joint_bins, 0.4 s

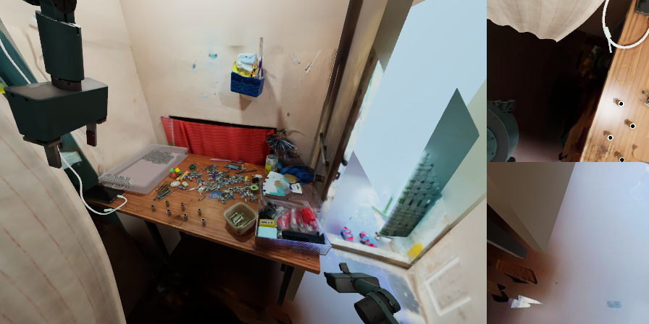R joints 118 -88 72 76 -9 -52 -158, 598 -408 -308, 58 -2 -81, 0 -100 2, 86. L joints -92 97 93 -67 16 -97 93, 580 374 315, 0 40 -92, 100 0 0, 86. Base. Head 0 32. Camera 252 0 489, 85 0 -53, 0 -100 0

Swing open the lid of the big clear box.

128 128 128 128 128 128 128 255 128 128 128 128 128 128 128 255 143 133 123 128 128
